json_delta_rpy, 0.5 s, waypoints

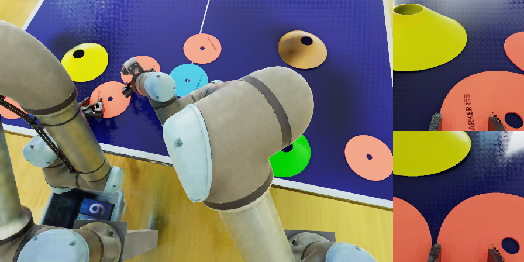R 571 272 11, 52 51 -69, 72 -69 3, 45. L 481 407 10, 82 -4 -58, -2 -100 4, 45. Camera 79 -2 756, 37 4 -93, 4 -100 -2

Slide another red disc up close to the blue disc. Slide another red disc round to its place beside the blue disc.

{"right": {"position": {"x": 28.0, "y": -5.2, "z": -2.7}, "rotation": {"roll": -0.3, "pitch": 0.4, "yaw": -3.9}, "grip": 0.51}, "left": {"position": {"x": 16.8, "y": -29.4, "z": -0.8}, "rotation": {"roll": 0.3, "pitch": 0.3, "yaw": -1.9}, "grip": 0.52}}
